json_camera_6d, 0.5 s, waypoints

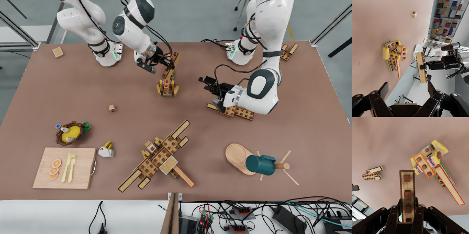R -30 -294 830, 53 15 83, -70 -48 53, 32. L 140 -185 772, -72 -42 55, -47 -29 -83, 89. Camera 939, -2 -34 -94
{"right": {"position": [-0.030, -0.294, 0.830], "rotation": [-0.482, 0.863, 0.155, -0.695, -0.484, 0.531], "gripper": 0.032}, "left": {"position": [0.140, -0.185, 0.772], "rotation": [-0.511, 0.860, -0.014, -0.468, -0.292, -0.834], "gripper": 0.089}}

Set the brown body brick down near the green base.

{"right": {"position": [-0.044, -0.281, 0.836], "rotation": [-0.487, 0.864, 0.127, -0.717, -0.479, 0.506], "gripper": 0.000}, "left": {"position": [0.160, -0.182, 0.771], "rotation": [-0.501, 0.861, -0.089, -0.439, -0.342, -0.831], "gripper": 0.090}}
